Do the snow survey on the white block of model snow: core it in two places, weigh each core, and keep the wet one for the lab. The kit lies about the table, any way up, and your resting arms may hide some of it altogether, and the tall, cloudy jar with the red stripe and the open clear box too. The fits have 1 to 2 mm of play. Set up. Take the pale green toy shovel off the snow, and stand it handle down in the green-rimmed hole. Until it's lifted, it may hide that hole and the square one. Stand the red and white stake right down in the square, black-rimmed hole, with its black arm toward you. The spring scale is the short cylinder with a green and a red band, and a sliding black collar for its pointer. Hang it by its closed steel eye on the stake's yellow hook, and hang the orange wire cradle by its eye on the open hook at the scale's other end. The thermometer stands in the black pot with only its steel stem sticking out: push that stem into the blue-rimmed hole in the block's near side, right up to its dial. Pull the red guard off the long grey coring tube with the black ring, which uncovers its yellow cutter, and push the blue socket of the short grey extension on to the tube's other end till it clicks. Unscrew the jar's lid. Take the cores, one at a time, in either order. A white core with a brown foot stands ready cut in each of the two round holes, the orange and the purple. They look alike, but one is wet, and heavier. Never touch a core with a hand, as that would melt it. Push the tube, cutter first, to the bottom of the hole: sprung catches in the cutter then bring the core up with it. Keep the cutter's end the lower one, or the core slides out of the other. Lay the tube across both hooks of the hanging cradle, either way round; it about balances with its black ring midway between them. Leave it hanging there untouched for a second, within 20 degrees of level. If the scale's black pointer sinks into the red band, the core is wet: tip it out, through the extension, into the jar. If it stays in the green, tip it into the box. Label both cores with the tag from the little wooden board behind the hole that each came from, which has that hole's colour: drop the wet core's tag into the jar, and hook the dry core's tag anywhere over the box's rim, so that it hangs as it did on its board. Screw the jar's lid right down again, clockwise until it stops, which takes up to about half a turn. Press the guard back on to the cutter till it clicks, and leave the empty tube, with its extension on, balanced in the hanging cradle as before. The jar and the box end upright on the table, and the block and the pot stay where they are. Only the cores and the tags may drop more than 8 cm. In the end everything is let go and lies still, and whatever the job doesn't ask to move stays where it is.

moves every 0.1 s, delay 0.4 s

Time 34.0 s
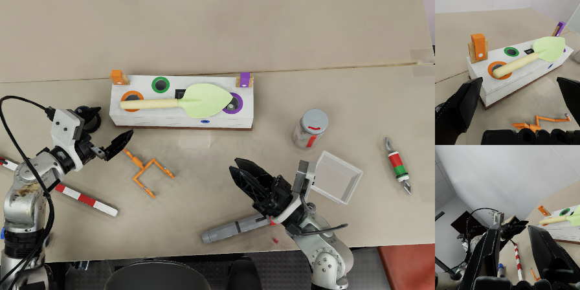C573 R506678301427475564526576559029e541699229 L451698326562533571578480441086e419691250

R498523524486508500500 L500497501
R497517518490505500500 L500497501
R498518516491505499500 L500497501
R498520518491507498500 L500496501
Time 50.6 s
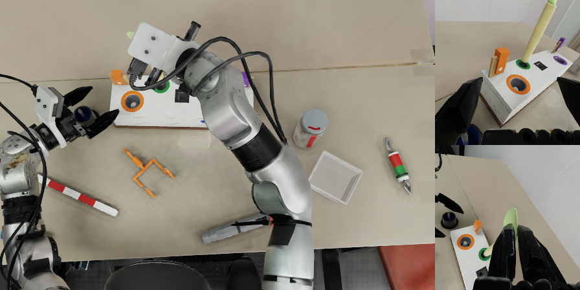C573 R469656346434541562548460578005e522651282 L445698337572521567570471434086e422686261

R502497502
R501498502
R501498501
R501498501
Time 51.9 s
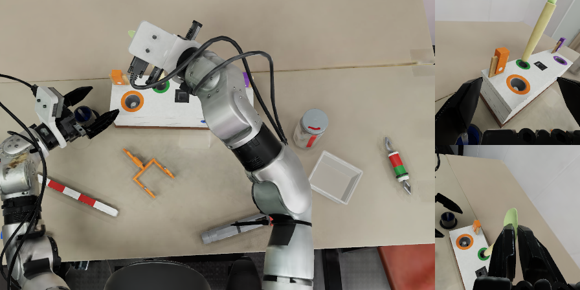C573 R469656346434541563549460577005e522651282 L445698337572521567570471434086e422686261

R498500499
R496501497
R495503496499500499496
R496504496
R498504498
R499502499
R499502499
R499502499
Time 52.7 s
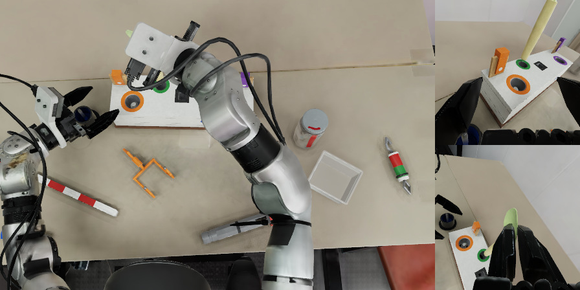C573 R468656346435541563549460577005e522651282 L445698337572521567570471434086e422686261

R499502499
R499502499
R499502500
R499502500
R499502500
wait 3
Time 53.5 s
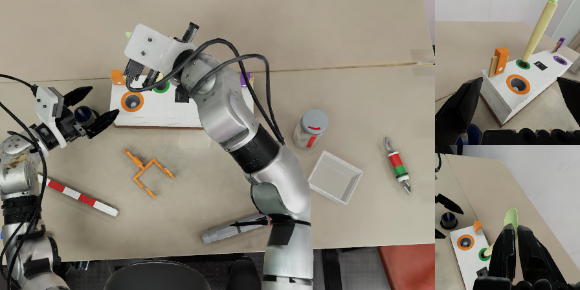C573 R468656346435542563549460577005e522651282 L445698337572521567570471434086e422686261

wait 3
R499501499
R499501498
R499501498
R500502499
R501503500
R501502500
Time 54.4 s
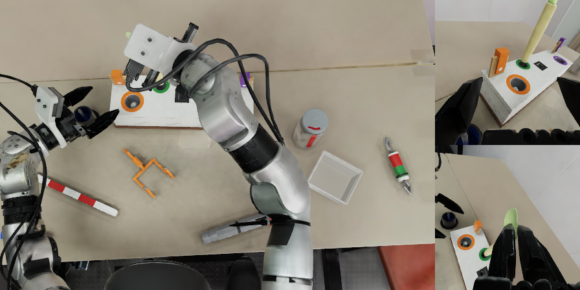C573 R468656345435542563549460577005e522651282 L445698337572521567570471434086e422686261

R501506500
R501509500
R501511500
R500511500
R500515501
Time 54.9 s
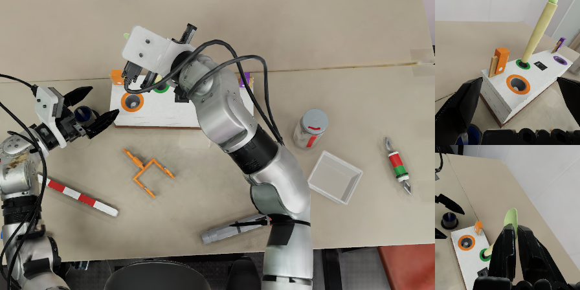C573 R467656345435542563549459577004e522652282 L445698337572521567570471434086e422686261

R500519501
R500521500
R500518500
R499514500
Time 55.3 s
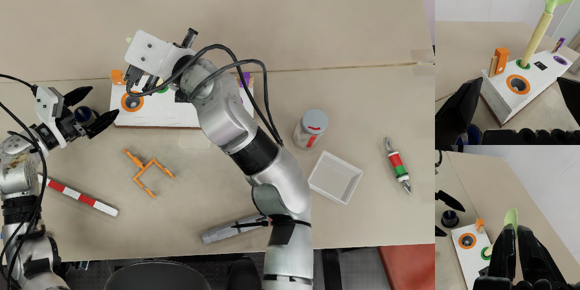C573 R468660345435542563549460577004e522655282 L445698337572521567570471434086e422686261

R499508500
R500507500
R500508500
R500509500
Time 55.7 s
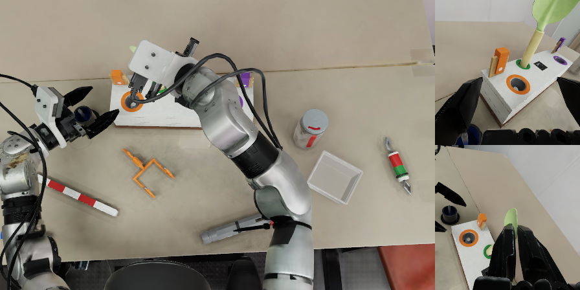C573 R468667345435542563549461578004e523659282 L445698337572521567570471434086e422686261

R500509500
R500509500
R500508500
R500505500
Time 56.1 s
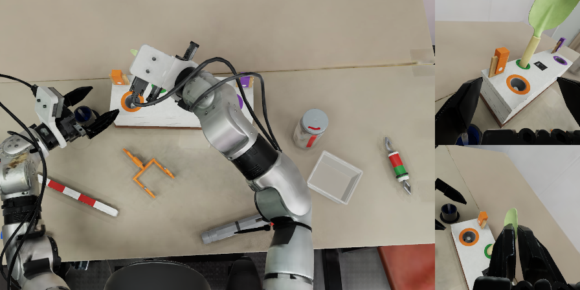C573 R468670345435542563549460578004e524661282 L445698337572521567570471434086e422686261

R500502500
hold
hold
R500501500500500500514
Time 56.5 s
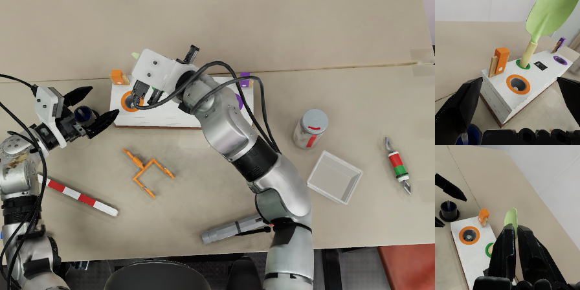C573 R468672345435542563549460578004e524662282 L445698337572521567570471434086e422686261

R500501500500500500514
R500501500500500500511
hold
hold
hold
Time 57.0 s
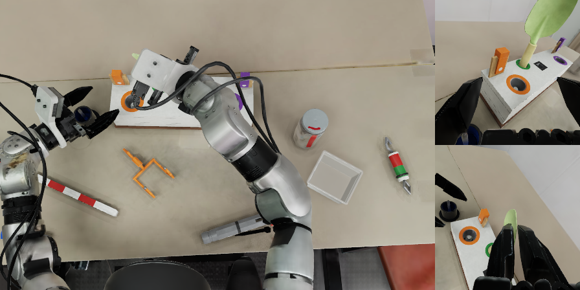C573 R467672345434542563549460578011e524663281 L445698337572521567570471434086e422686261

hold
hold
hold
hold
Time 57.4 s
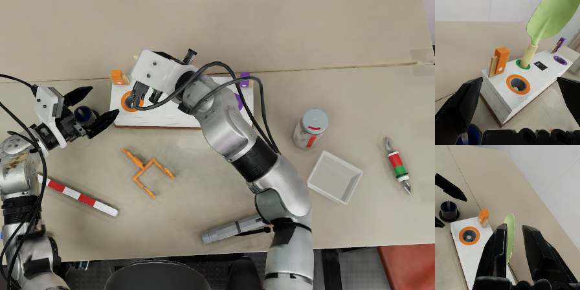C573 R467672345434542563549460578017e525663281 L445698337572521567570471434086e422686261

hold
R509494491 L497499499500494502493
R519488482 L494498498499488504493
R526484477502501502500 L493495496499484505487
R526483476504501505500 L493493496500483505491
R526485480506502509500 L492494496500482506485
R526484483508502511500 L492496496500481506489
R525483485509502512500 L490500495499480506483
R526481486510502513500 L489503494499479506488
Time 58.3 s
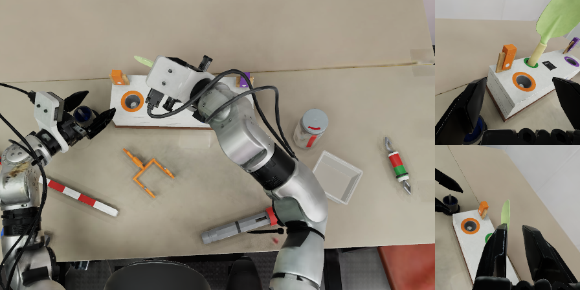C573 R475670340436541565550459576017e532665279 L443698336560526576580474446073e421689257

R526481487510503513500 L488507494499478507484
R527482487510503513500 L488509494499478507490
R527482487510503512500 L487513494499477508488
R526482488510503511500 L486515494498478508492
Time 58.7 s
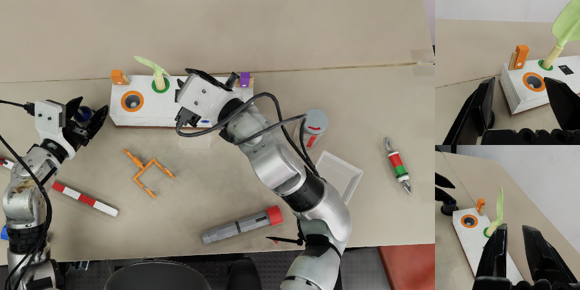C573 R485667335434529570558460571017e542671273 L440697335539530587592480466053e423693252

R517485492508502508500 L490512495498485506495
R508490496505500505500 L492514495498487506500
R502495498 L492516495498486506500
L494517495499487506500
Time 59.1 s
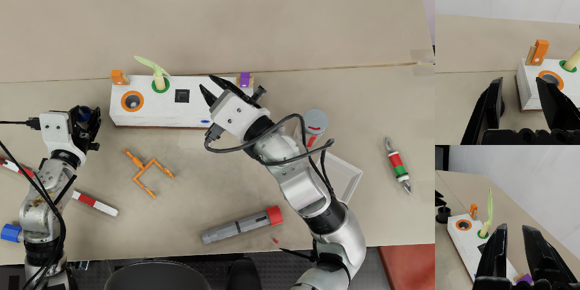C573 R495663330435513575566462564017e548678265 L436700333513533594599486491036e428698249

R502502500 L495513496499489506500
R501502500 L496511496499491505500
R501502500 L498511497499492503500
R501502500 L498512497499493503500
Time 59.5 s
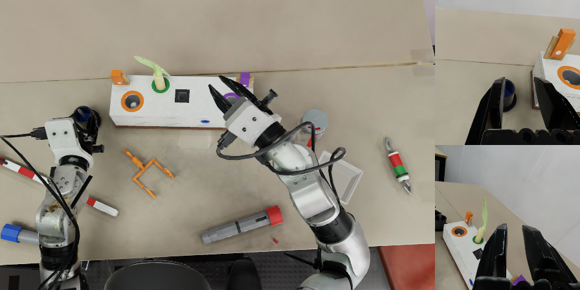C573 R498660329435504576569461561017e550680262 L432705332492535593599493511034e433701247

R501502500 L498513497498494503500
R501502500 L498513496498494503500
R501502500 L500510497499496503500
R501502500 L502507497499498502500
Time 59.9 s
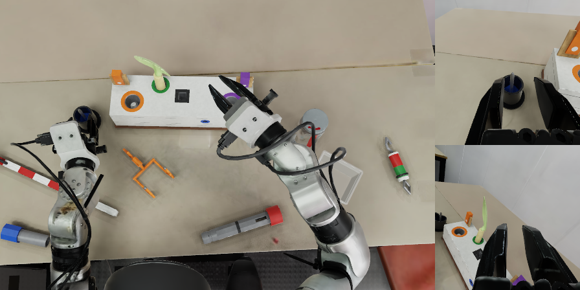C573 R498660329434504575569461562017e550680262 L431707331482534592598497521034e436703246

R501502500 L503504498
R501502500 L503504498
L503504498
L504504498
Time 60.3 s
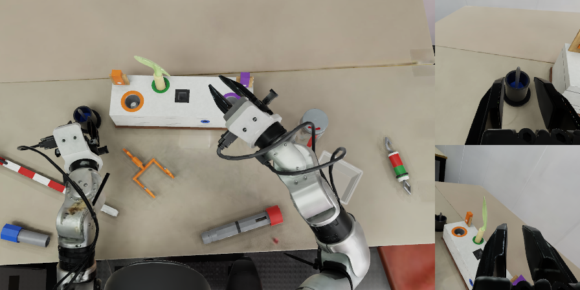C573 R498660329434504575568461562017e550680262 L429710331475534591596499527034e438703246

L504504498
L504504498
L504504498
L504504499
L502502499
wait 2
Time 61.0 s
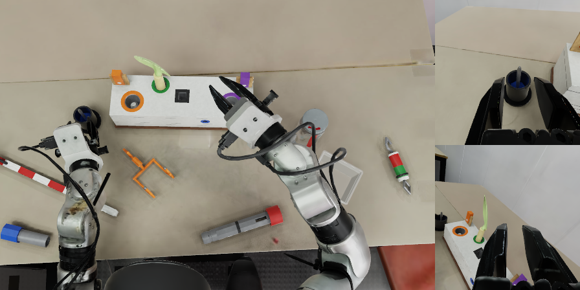C573 R498660329434505575569462562017e550680262 L429710330474534590596500528034e438703245

L499505507
L496509514500500499500
L495511519
L494510518
L494508515
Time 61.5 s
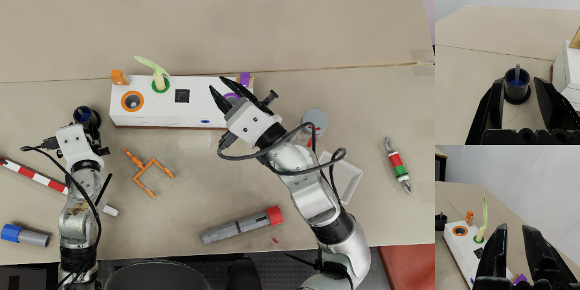C573 R498660329434505575569462562017e550680262 L430711330474535590596500527034e438703246

L495507512
L496504507
L497501504
L499499502500500500466
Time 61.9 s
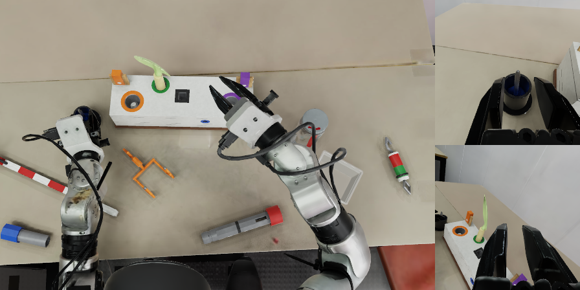C573 R498660329434505575569462562017e550680262 L429714336475535590596499527034e438702249

L499498502501500500466
L499498501501500500480
L500498501500500500494
L500499501500500501494
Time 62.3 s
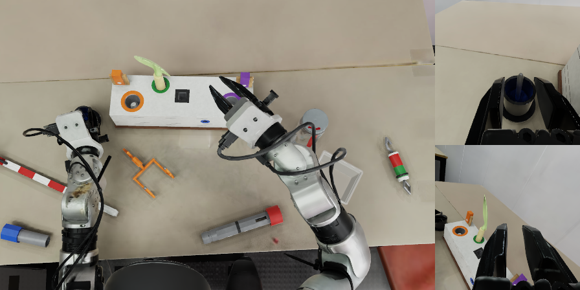C573 R498660329434505575569462562017e550680262 L428716338475536590596499527027e438702251

L500499501500500501494
L500485501
L500473501
L501462501
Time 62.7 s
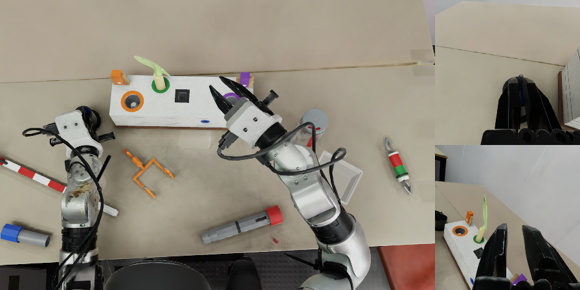C573 R498660329434505575569462562017e550680262 L427715338475536590596499528006e438701252

L501461500
L500475500
L500489499
L500498500
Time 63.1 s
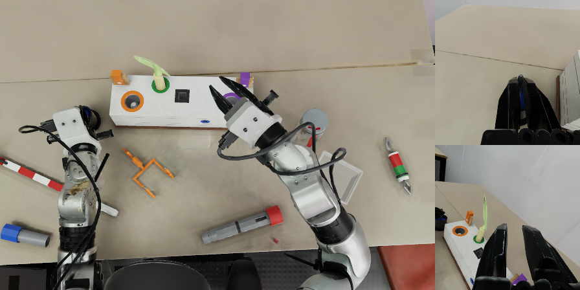C573 R498660329434505575569462562017e550680262 L427710339474535590596500528006e438701253

L500497501
L500498501
L500498501
L500497501
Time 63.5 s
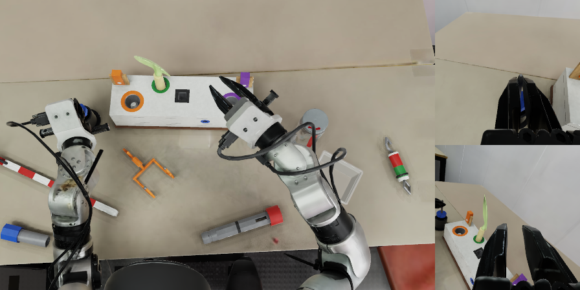C573 R498660329434505575569462562017e550680262 L427703338474535590596500528006e437699256

L500497501
L500498501
L501497501
L501497501
L501497501
L501497501
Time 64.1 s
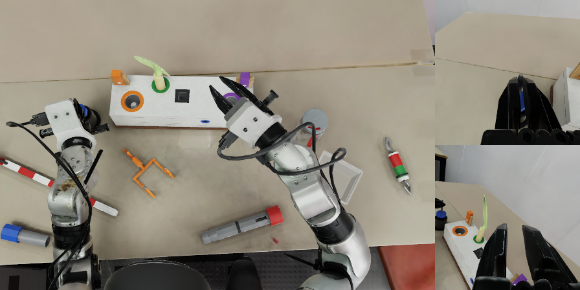C573 R498660329434505575569462562017e550680262 L427703338474536590596500528006e437699255

R497505496495496504500 L508494491502506494494
R494511491490491509500 L515490482502511489494
R491515488487487513509 L520486475503515486494
R490514486487486514509 L522484474504517485494
R489513486487486514510 L523485474504517485494
R489513486487486514506 L523485475504517484494
R489513486487486514508 L523485476503518484494
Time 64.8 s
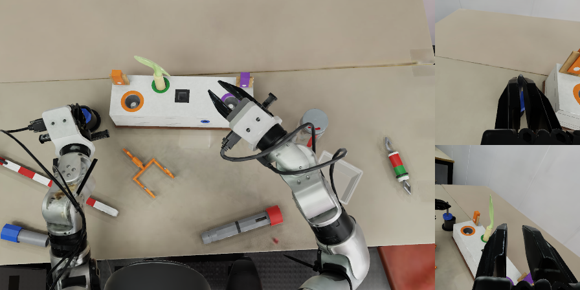C573 R497663327430506571567471568019e550681261 L430701334483536592597492521006e436700253

R489514485487486514505 L524487477503518483494
R489513485487486514507 L524488479502518484494
R489514485487486514505 L523488480503518484494
R489514485487486514508 L524488481502518484494
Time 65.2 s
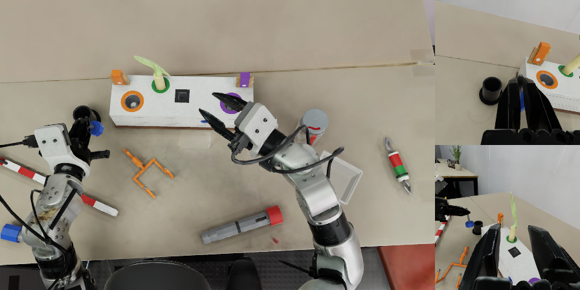C573 R494669322418504557557496582033e548685258 L438696325510532594596472500006e435702247

R488514484487485514505 L523488482502518484494
R488514484487485514506 L523487484502518483494e487497490
R488514484486485515500 L523488486502518483494e486496489
R488515483486485515500 L523487488503518482494
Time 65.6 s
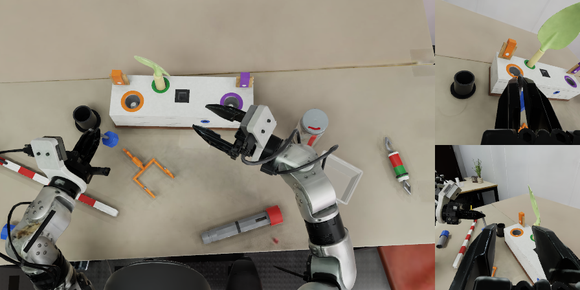C573 R491674318410498544543518588042e546689257 L445691318534525591587456480006e433702244

R488515483486485515500 L525486490503518481494
R488515483487485514500 L521487491502517482494
R488514483487485514500 L521487493502517483494
R491509488491489509500 L514491495501512488494
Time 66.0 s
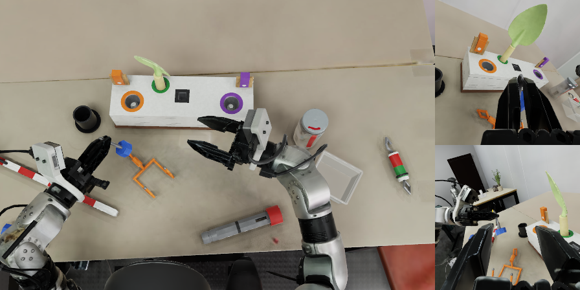C573 R488680314406488531524538589047e543691256 L453687313555514582572442462006e431701242

R492508489492490509500 L512493497501511489494e495497502
R492506489492490509500 L512493497501511490494e495497503
R491507488492490510500 L513492498501511489494
R493503491495492506500 L509494498500507492494
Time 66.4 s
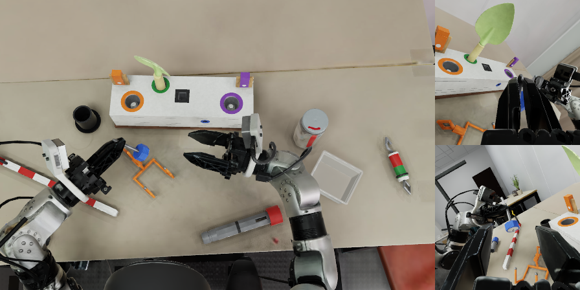C573 R485685309405478520505553584047e540693256 L460683311570501571553433448006e430701243

R494500494498495503500 L506495499500506493494
R495498496500497502500 L506494499500506493494
R496498496500497502500 L507494499501507492494
R496497496500497501500 L507495500501507492494
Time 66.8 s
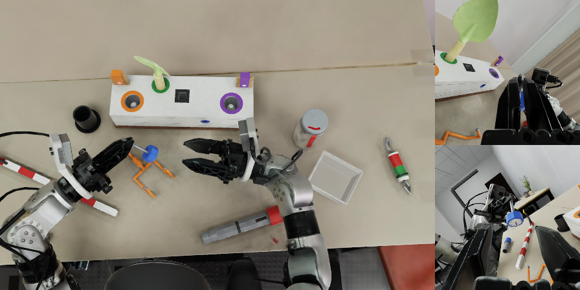C573 R484688307405471515494560579047e538694257 L463681311577493563541429443006e430700245

R496497496 L507495500501507492494
R496497496 L505496500500505494494
R496497496 L502498500499503496494
R496497496
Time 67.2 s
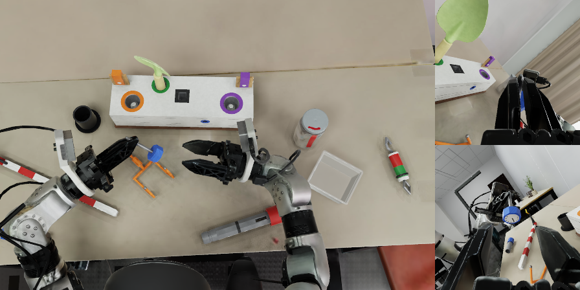C573 R484688307406470514493561579047e538694257 L466679311580488558533428439006e430700246

R496497496
R496497496
R496497496 L501498499
R496497497 L501498499
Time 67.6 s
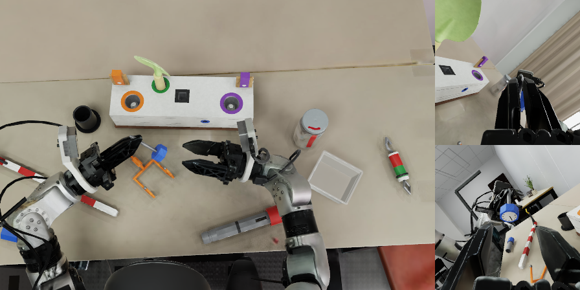C573 R484688307405470514493561579047e538694257 L467678311582484554527427438006e430700248

R498498498
R499499499
hold
hold
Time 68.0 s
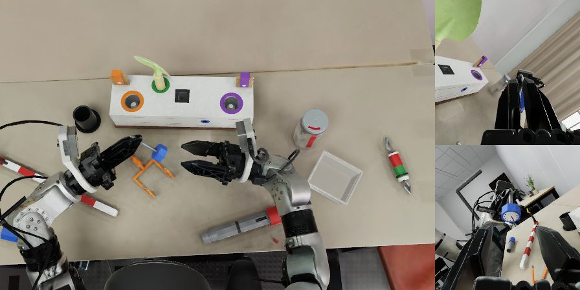C573 R483688306405470513491561579047e538694257 L467678311582484554526426438006e430700248

R491498499498501501500
R486496499497501501500
R485496499497501501500
R487497500
R488498500498501501500
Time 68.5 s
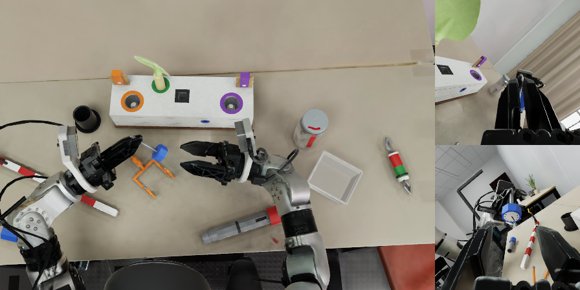C573 R482687306405470512491561579047e537694257 L467678311583483554525426438006e430700248

R489498500
R491497500
R492498500
R491497500
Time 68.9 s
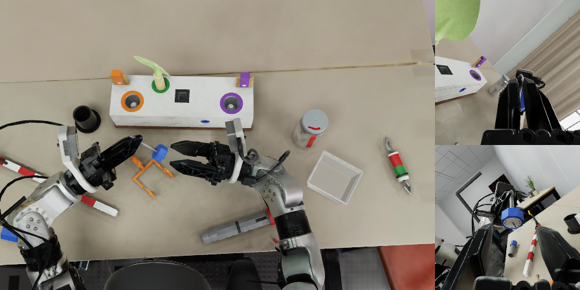C573 R477686306406470515492563577047e535695257 L467678311583483554525426438006e430700248

R491497500
R494498499
R496499499
R498500499500500500460
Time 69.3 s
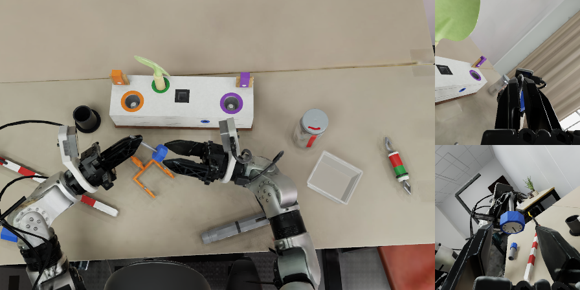C573 R475685306406469515492563577047e534696257 L467678311583483554525426438006e430700248

R498500499499500500460
R498500499500499500466
R498500500499500500473
R499500500499500500473
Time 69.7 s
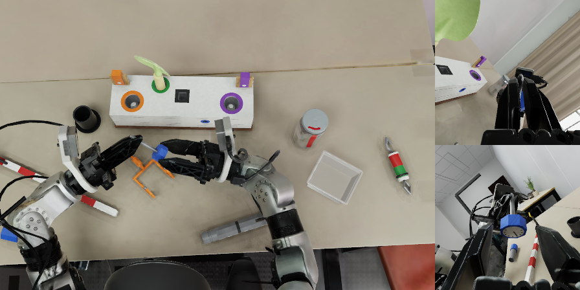C573 R474685307406469515492563577041e533696257 L467678311583483554525426438006e430700248

R499501500499500500473
hold
hold
hold
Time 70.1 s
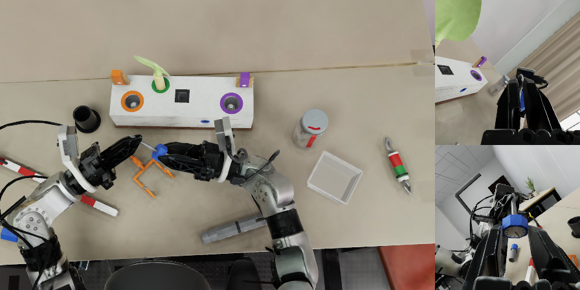C573 R474685306406469515492563577027e533696257 L467678311582483554526426438006e430700248

hold
L500500499501500500518
L500500499501500500518
L500501500500500500514
L498503502
L498503502
L498503502
